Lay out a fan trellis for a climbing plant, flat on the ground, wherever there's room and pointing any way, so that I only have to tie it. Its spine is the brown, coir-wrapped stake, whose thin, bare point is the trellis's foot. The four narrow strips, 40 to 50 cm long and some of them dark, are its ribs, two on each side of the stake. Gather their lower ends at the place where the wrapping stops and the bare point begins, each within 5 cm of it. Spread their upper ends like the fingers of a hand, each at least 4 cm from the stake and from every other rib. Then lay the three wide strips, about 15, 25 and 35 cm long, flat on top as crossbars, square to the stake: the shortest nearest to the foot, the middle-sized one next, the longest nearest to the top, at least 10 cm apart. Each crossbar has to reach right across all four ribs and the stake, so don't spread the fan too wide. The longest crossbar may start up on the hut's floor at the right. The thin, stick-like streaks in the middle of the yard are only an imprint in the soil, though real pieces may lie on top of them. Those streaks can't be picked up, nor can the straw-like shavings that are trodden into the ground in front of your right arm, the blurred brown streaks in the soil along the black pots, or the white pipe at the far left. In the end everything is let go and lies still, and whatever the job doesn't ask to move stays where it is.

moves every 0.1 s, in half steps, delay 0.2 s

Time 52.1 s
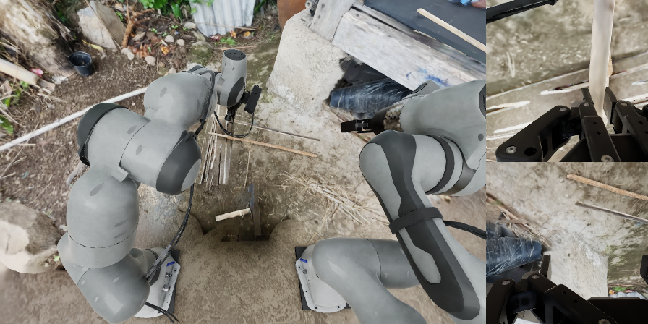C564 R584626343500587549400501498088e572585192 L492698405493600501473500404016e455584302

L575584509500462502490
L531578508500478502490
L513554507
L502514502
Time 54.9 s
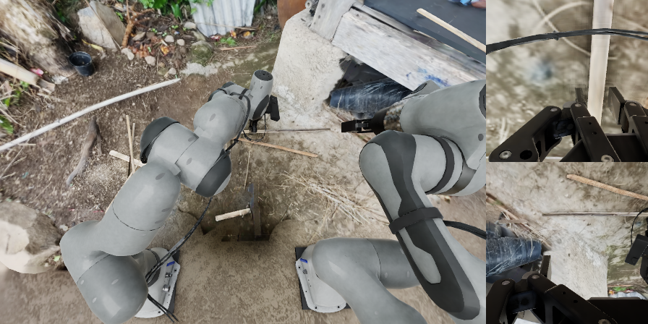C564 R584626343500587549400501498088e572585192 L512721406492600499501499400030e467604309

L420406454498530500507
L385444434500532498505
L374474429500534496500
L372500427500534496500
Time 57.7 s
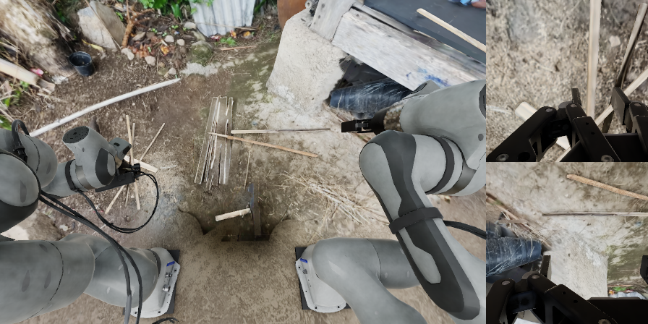C564 R584626343500587549400501498088e572585192 L384710337500600500405499470037e408558267

hold
L500506500500500500491
L500512500500500500491
L500516500500500500494
L500516500
L500514500
L498514500
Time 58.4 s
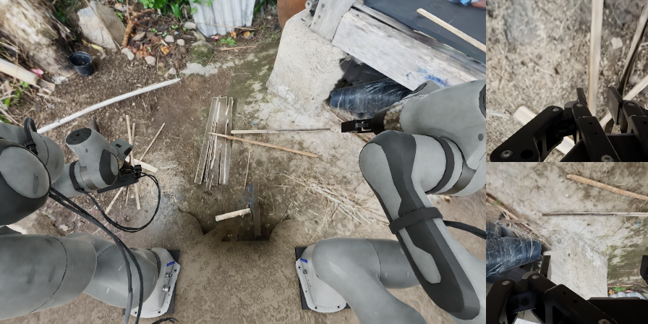C564 R584626343500587549400501498088e572585192 L385713337499600500405499470027e409558271

L500514502
L500514502
L500512502
L498510502
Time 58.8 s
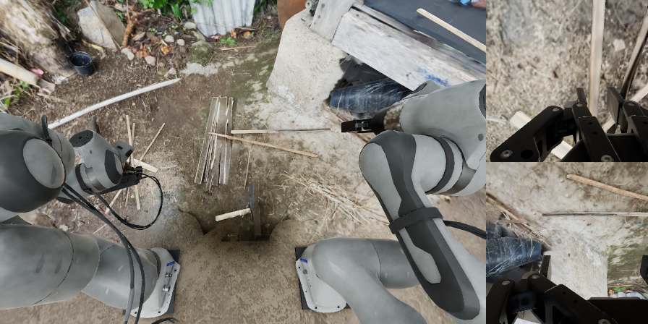C564 R584626343500587549400501498088e572585192 L384716337499600500405499470027e412559275

L500510502
L500510502
L498510500
L498506500
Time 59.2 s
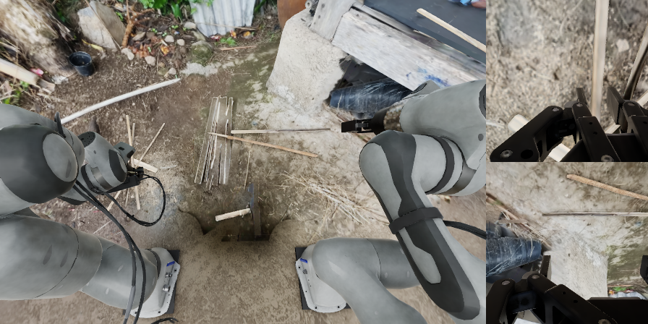C564 R584626343500587549400501498088e572585192 L385718337499600500405499470027e414560279

hold
L500502502
L500504502
L498504500
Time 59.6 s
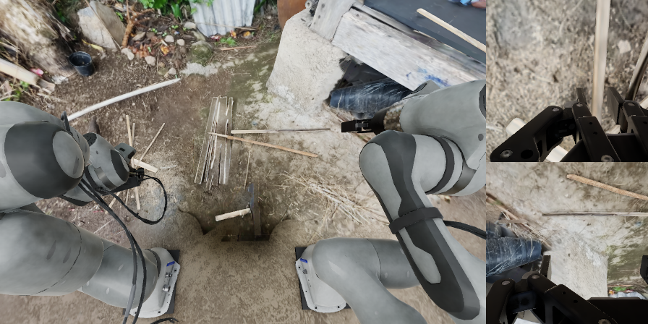C564 R584626343500587549400501498088e572585192 L385719337499600500405499470027e415561281

L498504500
hold
L500504502
L498502502500500500473
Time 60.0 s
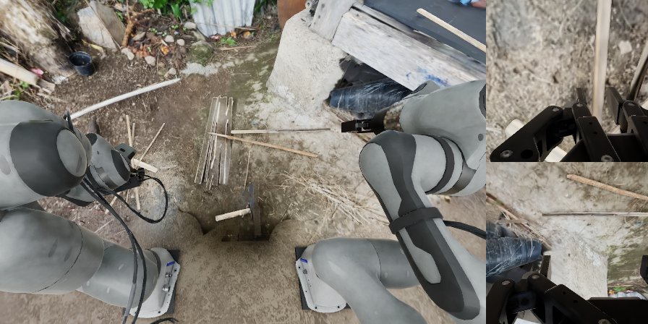C564 R584626343500587549400501498088e572585192 L385720337499600500405499470027e415561282

L498500502500500500473
L498498500500502500476
L500498500500502500486
L500498500500500498488
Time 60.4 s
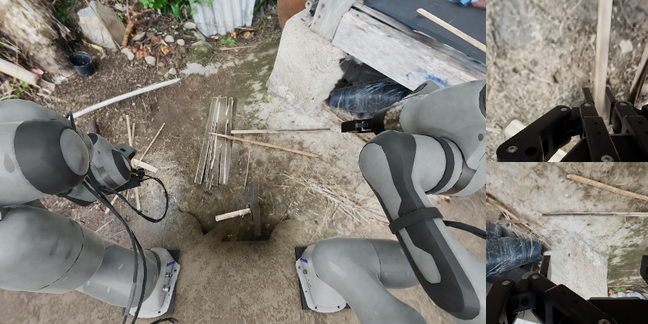C564 R584626343500587549400501498088e572585192 L384720337499600500405499470014e415561283

L500500500500500498488
L500500500502500500488
L502468502
L502438500
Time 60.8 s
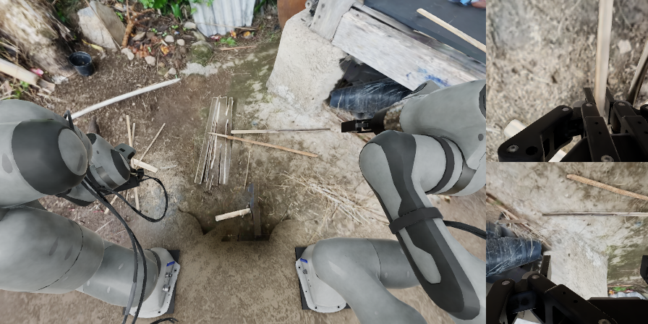C564 R584626343500587549400501498088e572585192 L384720337500600500405500470013e414561281

L528400504500520498490
L545386507498540498490e425486325
L582408520498554502490e459498383
L604442528498556502490
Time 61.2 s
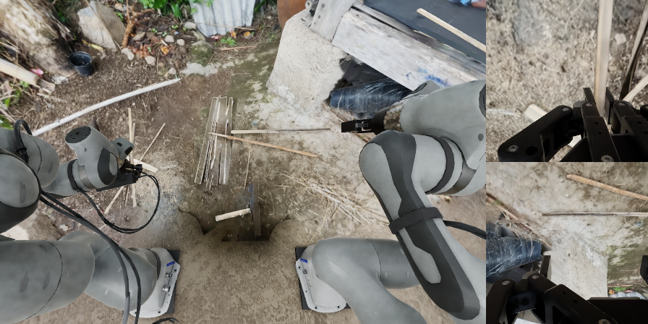C564 R584626343500587549400501498088e572585192 L388707339500600501402501480013e407558265

L621490533498558502490
L621498539498558502490
L615498540498558500490
L617500538498558500490
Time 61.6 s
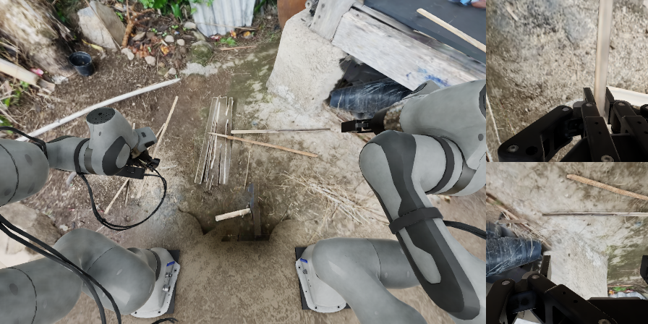C564 R584626343500587549400501498088e572585192 L414697345499600500404499529013e404557255

L619502537498558500490
L619500539500558500490
L619500539500558498490
L619502537498558500490
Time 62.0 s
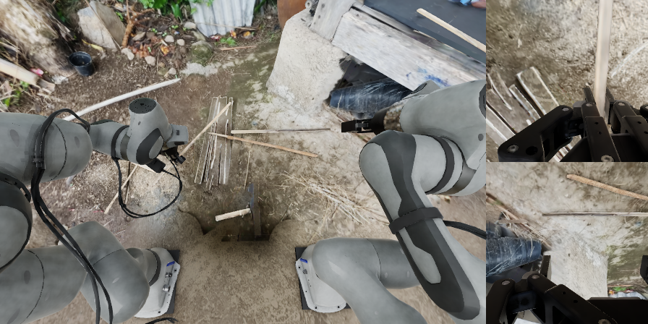C564 R584626343500587549400501498088e572585192 L439696353499600500426499567013e413557265

L619502537498558500490
L619502539498558500490
L619500539498558500490
L617500538498558500490
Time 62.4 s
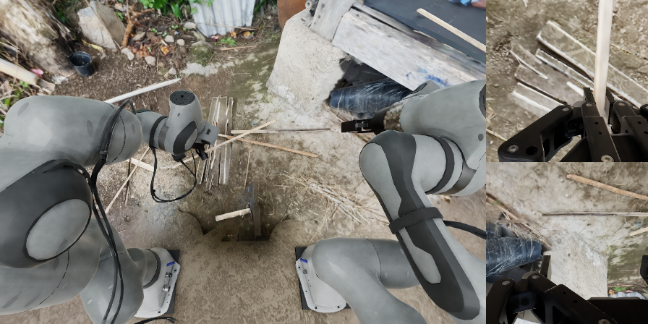C564 R584626343500587549400501498088e572585192 L461697359499600501458499591013e426559273

L621502537498558500490
L619504537498558500490
L617516540498558500490
L617528538498558500490
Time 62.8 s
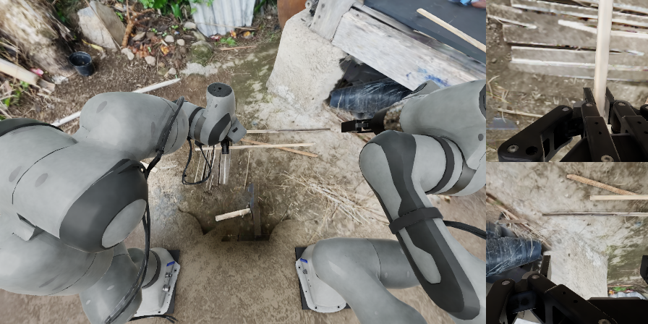C564 R584626343500587549400501498088e572585192 L486697366499600501501499600013e442564280

L591562531498554500490
L566586523498552500490
L529580514500528498490e528546548
L511560507500506498490e512530533
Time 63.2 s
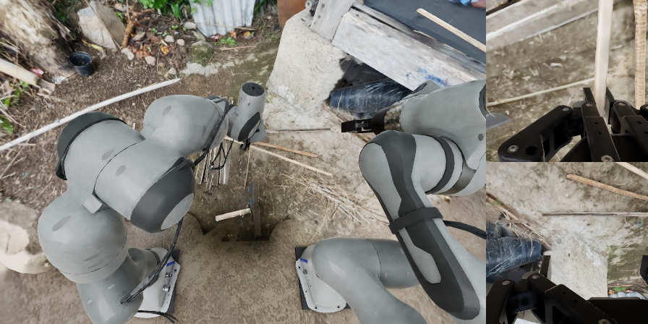C564 R584626343500587549400501498088e572585192 L509708373498600501547500588013e456575289

L498522500
L500506500
L504498500
hold
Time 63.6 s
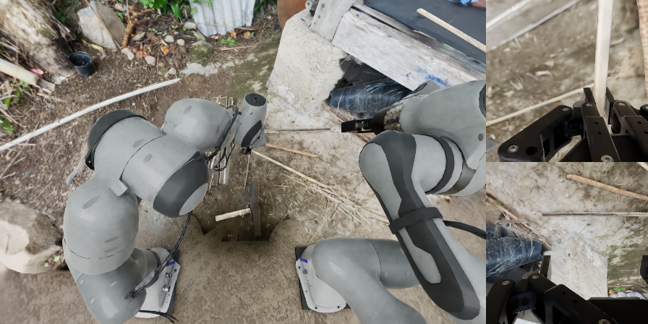C564 R584626343500587549400501498088e572585192 L510716373499600501549500587013e459580294

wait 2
L498514502
L498526504
L498532504
L502526504
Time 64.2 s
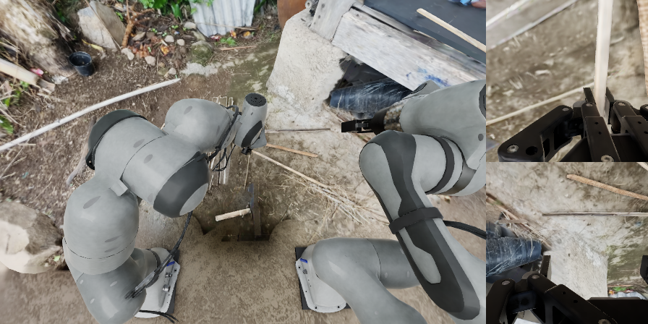C564 R584626343500587549400501498088e572585192 L509717373498600501549500587013e459580294

L504514502
L504510502
L502506502500500500514
L502502502500500500513
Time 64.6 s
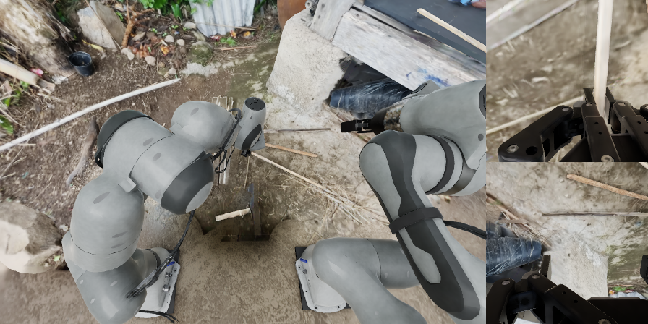C564 R584626343500587549400501498088e572585192 L509721374498600501549500587013e461583296

L502500502500500498513
hold
hold
hold
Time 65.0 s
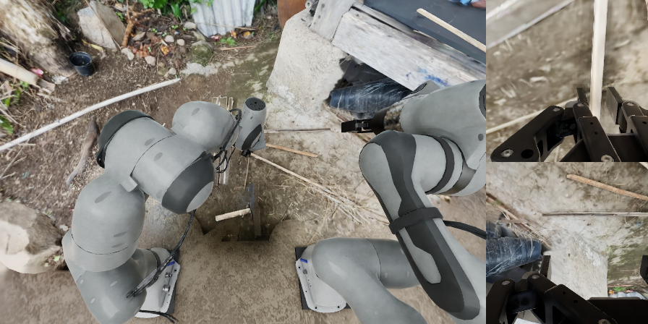C564 R584626343500587549400501498088e572585192 L510721374499600501549500587026e461583296

hold
L498470500500498500500
L496440500500496500500
L458408501498474500507
L422402504498454502507
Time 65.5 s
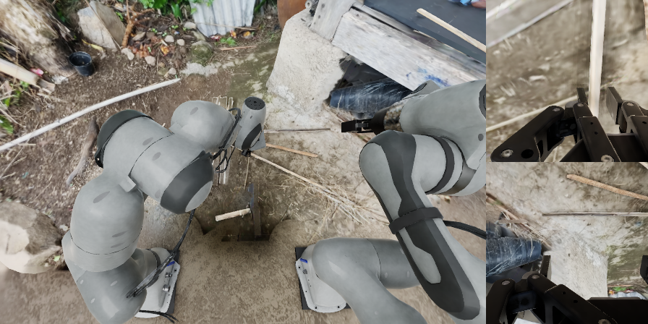C564 R584626343500587549400501498088e572585192 L510718374499600501548499588026e459581295

L382438507500448502505
L372468505500448502500
L362498508500448500500
L365498512502448500500
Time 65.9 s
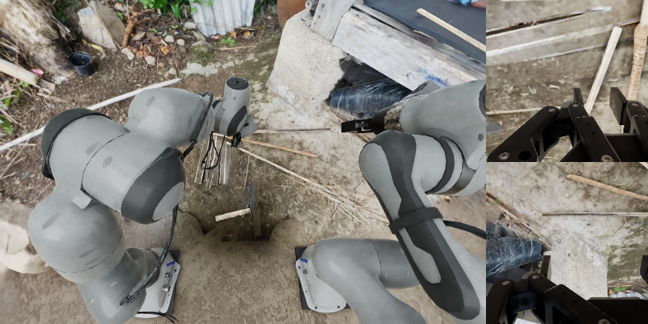C564 R584626343500587549400501498088e572585192 L488702376498600500512500599033e448570288

L366498510500450500500
L370498508500450500500
L369498512500448500500e454488501
L367498512502448500500e454490503
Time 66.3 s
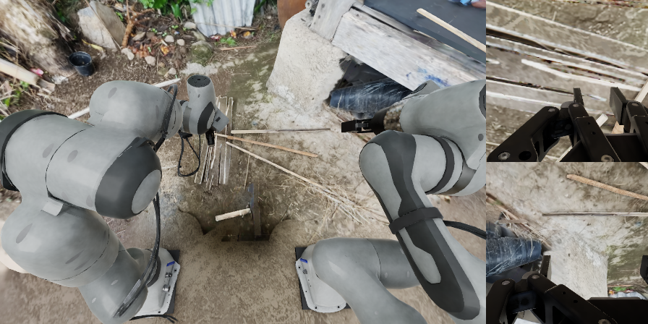C564 R584626343500587549400501498088e572585192 L463702378499600500478500598033e440567287

L365498512502450500500
L368500510500450500500
L370500512500448500500
L369500514500448500500
